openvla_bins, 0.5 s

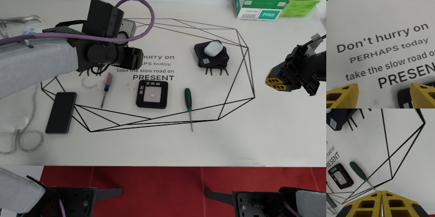R 293 -75 459, -37 13 92, 71 68 19, 0. L -112 -171 554, 21 -22 95, 96 25 -15, 54. Camera 555, 0 -41 -91

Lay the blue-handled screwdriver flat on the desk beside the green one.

128 128 128 128 128 128 0 88 146 139 118 118 111 130
